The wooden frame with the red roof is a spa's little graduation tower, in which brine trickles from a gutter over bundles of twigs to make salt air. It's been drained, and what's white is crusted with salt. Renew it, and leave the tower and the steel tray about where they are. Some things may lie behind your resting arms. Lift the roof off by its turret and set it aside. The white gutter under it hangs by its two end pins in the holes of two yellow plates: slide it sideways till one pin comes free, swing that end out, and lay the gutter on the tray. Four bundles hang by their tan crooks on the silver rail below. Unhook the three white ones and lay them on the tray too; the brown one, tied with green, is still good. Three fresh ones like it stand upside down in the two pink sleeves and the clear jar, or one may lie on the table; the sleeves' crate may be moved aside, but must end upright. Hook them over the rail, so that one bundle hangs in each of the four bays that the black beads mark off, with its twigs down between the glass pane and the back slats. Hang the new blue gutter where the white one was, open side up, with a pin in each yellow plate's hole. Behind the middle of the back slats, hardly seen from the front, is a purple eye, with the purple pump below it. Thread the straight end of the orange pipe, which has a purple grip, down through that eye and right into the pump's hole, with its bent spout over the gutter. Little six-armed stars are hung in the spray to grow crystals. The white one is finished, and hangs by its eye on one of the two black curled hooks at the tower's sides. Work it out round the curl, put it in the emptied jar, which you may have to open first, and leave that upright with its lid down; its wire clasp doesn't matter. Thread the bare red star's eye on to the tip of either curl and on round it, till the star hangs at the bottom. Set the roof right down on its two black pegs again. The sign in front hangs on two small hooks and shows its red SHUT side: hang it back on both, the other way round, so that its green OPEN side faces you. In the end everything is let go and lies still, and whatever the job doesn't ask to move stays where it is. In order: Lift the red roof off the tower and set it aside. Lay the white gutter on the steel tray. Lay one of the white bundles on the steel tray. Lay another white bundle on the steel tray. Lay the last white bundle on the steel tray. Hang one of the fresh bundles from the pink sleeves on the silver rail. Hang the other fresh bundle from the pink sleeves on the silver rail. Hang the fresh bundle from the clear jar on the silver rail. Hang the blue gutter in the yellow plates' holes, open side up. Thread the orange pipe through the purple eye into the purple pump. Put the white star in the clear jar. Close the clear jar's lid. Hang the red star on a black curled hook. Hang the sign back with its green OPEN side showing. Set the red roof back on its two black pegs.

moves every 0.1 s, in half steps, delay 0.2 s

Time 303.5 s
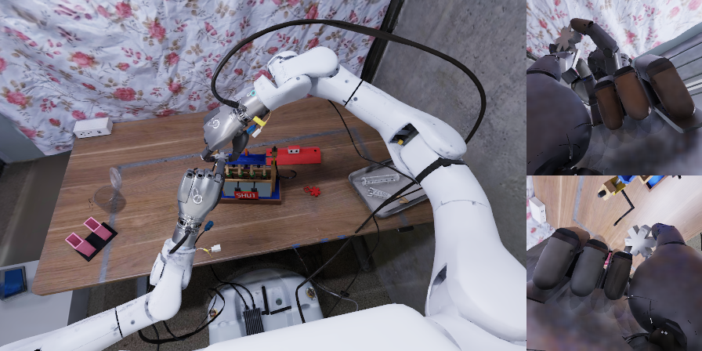C556 R472641363491598517600509499029e581599334 L473638354498530595496405530001e394633238

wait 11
R500500500500500500514
R500500500500500500506
hold
hold
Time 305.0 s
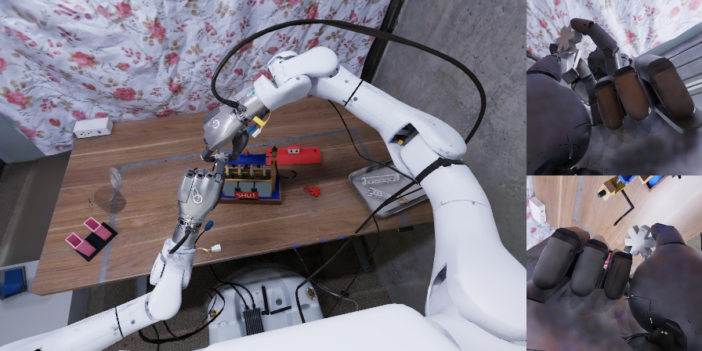C556 R473641363491598517600509499033e581599334 L473638354498530595496405530001e394634238

hold
hold
R500500500500500500516
R500500500500500500516
R500500500500500500507
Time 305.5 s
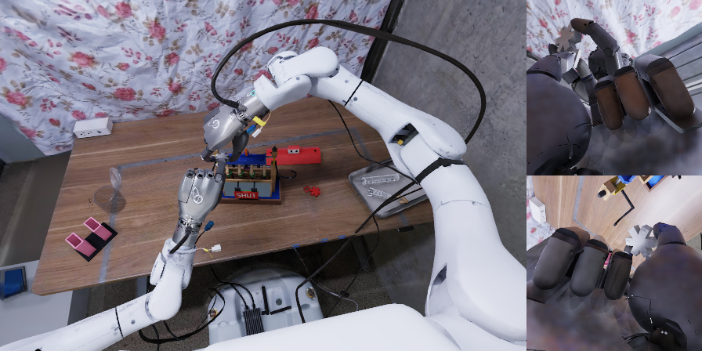C556 R473641363491598517600509499039e581599334 L473638354498531595496405530001e394634238

hold
hold
hold
R500486498500500500512
R501474496500500500512
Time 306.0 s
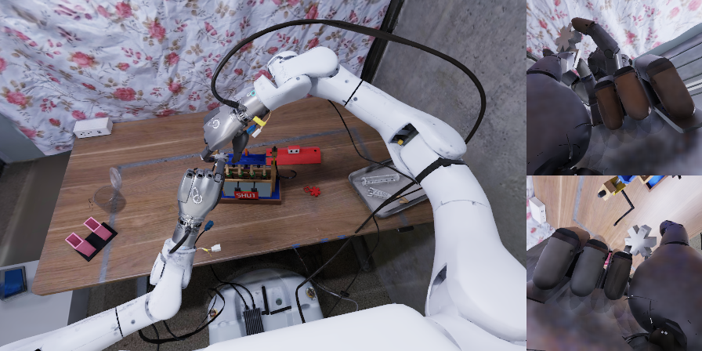C556 R473641363491598517600509499046e581598334 L472638354498531595496405530001e394634238

R506444493502500500505
R508420490
R505442497
R501478504
